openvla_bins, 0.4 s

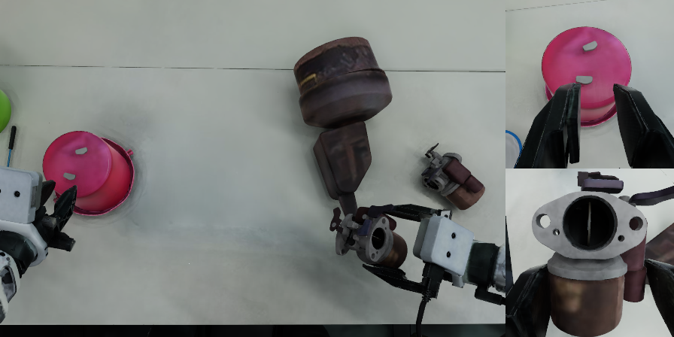R 157 88 583, -81 -15 56, 32 -92 22, 67. L -241 27 589, 14 -57 81, 98 19 -3, 26. Camera 721, 3 -23 -97

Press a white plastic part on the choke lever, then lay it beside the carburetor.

42 106 132 150 52 141 86 126 121 143 127 128 128 81
